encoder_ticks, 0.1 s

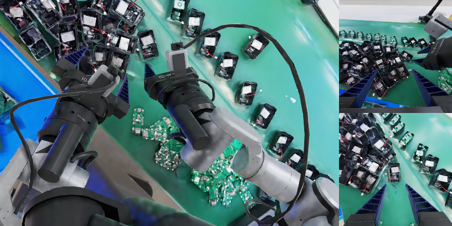R joints -47 -18 73 -99 -11 64 -39, 330 107 62, 47 42 -78, 66 -75 0, 57. L joints 48 17 -11 -141 11 27 94, 254 226 137, 82 -11 -56, -15 -99 -2, 103. Camera 150 326 956, 9 -32 -94, 43 -84 32
1515,1842,2884,920,1923,2781,1608,57,2596,2244,1927,449,2172,2360,3115,103

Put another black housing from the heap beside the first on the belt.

1511,1845,2890,926,1922,2773,1599,57,2596,2244,1927,449,2172,2360,3115,103
